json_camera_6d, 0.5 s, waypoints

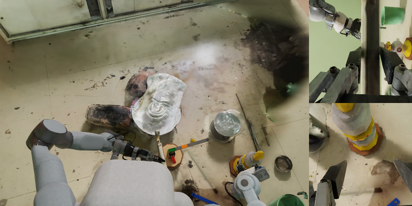R 435 341 1217, 30 11 95, 45 86 -25, 69. L 40 278 1200, 95 29 -13, -1 45 89, 26. Camera 1476, 2 -45 -89
{"right": {"position": [0.435, 0.341, 1.217], "rotation": [0.841, -0.499, -0.209, 0.448, 0.860, -0.245], "gripper": 0.069}, "left": {"position": [0.040, 0.278, 1.200], "rotation": [-0.317, 0.847, -0.427, -0.011, 0.447, 0.894], "gripper": 0.026}}

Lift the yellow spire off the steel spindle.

{"right": {"position": [0.482, 0.262, 1.164], "rotation": [0.487, -0.782, -0.389, 0.738, 0.606, -0.295], "gripper": 0.069}, "left": {"position": [0.040, 0.279, 1.200], "rotation": [-0.317, 0.847, -0.427, -0.010, 0.447, 0.895], "gripper": 0.000}}
